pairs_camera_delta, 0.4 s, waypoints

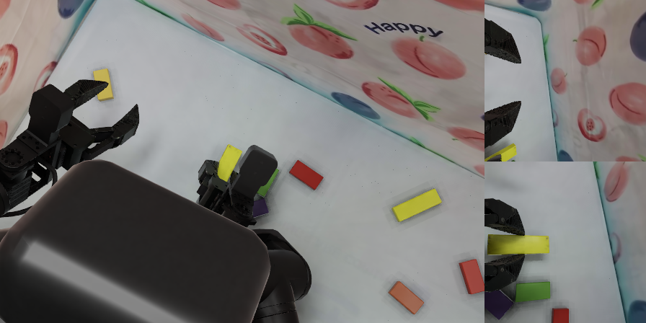R -34 18 1121, -3 -36 93, 85 48 21, 30. L -201 -108 1004, 47 -53 70, 80 59 -9, 60. Camera 1168, 0 -17 -99

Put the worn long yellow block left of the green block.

R: position x=-20 y=-12 z=+5 rotation rx=+0.9 ry=-1.2 rz=-0.5 grip=-12 | L: position x=-32 y=-25 z=+49 rotation rx=-2.1 ry=-2.6 rz=-5.4 grip=-6
